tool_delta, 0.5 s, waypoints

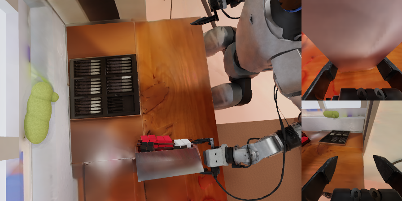R 127 713 407, -93 30 -22, -23 -1 97, 82. L 136 790 -58, -86 51 -7, -8 0 100, 76. Camera 841, 0 99 16, 100 0 0

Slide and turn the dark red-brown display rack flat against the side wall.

R493494506514499495500 L495521490457500524460
